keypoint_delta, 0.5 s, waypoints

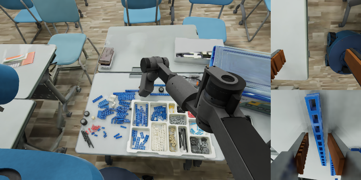R -21 731 479, -36 91 19, -17 14 -98, 21. L -628 525 273, 2 100 -2, 100 -2 -1, 68. Camera 749, -6 84 55, 100 7 0

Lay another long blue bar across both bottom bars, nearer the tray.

R497501498496501487501497518 L500500500501500500501500500
